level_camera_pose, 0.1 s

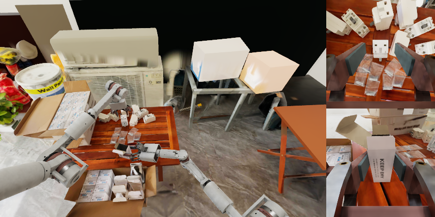R -195 755 437, -90 34 27, 28 0 96, 39. L -252 709 666, -6 94 34, 98 -1 20, 53. Base. Camera 818, 0 70 71, 100 0 0
R451689359410534527528500596039 L437677416494594534598499520053 B500500500

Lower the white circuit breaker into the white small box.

R451689359410534527528500596035 L437680417494594534598499519052
